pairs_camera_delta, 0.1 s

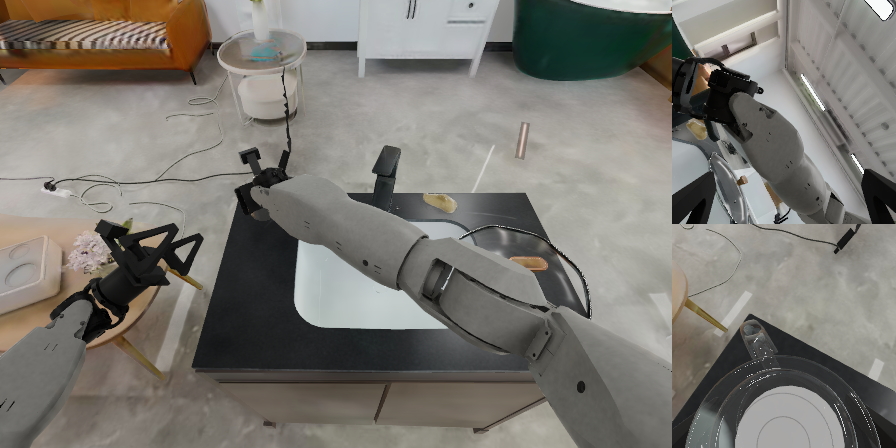R -195 -76 854, -35 -3 94, 87 -39 31, 75. L -257 20 563, 75 -65 10, -1 -17 -98, 90. Base. Head 0 50. Camera 664, 0 -64 -77

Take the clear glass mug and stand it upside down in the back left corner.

R: position x=+4 y=-2 z=+3 rotation rx=+0.1 ry=+0.4 rz=+0.2 grip=-41 | L: position x=+0 y=+0 z=+0 grip=+1
